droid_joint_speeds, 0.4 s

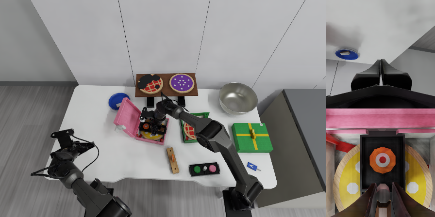R joints 42 140 -113 13 53 -40, 362 87 49, 8 33 -94, 97 -23 1, 17. L joints 51 46 -25 -35 44 52, 194 400 201, 62 18 -77, -28 96 1, 0. Camera -131 37 982, 54 -1 -84, -1 -100 0

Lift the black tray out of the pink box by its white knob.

[0.01, -0.09, -0.01, -0.01, 0.09, 0.02, 1.00, 0.00, 0.00, 0.00, 0.00, 0.00, 0.00, 1.00]
